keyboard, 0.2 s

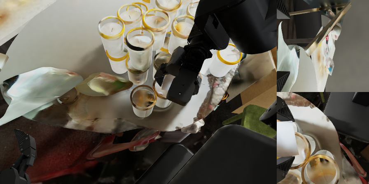R 114 577 264, -3 100 2, -91 -3 40, 78. L -368 513 90, -56 27 79, 82 1 57, 108. Camera 686, 0 92 40, 100 0 0

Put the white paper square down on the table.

R> d1 f2 s1 z9
